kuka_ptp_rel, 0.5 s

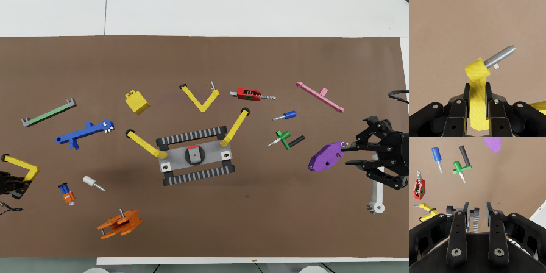R joints -8 -15 5 -122 22 104 68, 472 -337 266, -2 33 -94, -97 -22 -5, 29. L joints 36 -5 -15 -149 3 146 -125, 394 610 22, -2 6 -100, 55 84 4, 20. Camera 462 0 748, 11 0 -99, 0 -100 0

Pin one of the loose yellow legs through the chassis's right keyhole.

R: GRIP(29.0)
L: PTP_REL {A1 -0.29, A2 -4.34, A3 0.25, A4 1.29, A5 -1.75, A6 -5.49, A7 1.46}
L: GRIP(0.3)
